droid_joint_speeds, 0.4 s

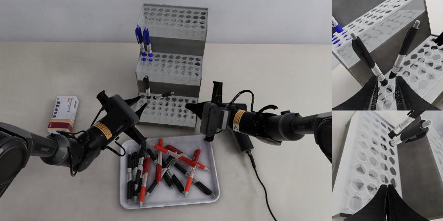R joints 14 127 -56 -57 -49 -24, 424 -38 75, 46 80 -38, 74 -11 66, 0. L joints -21 113 -35 15 -56 19, 398 104 120, 80 -53 -29, -60 -69 -40, 19. Camera 12 5 718, 52 4 -85, 4 -100 -2

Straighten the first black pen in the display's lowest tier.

[0.00, 0.00, -0.01, -0.02, 0.01, 0.03, 1.00, -0.17, 0.09, -0.16, -0.27, 0.13, 0.42, 0.77]
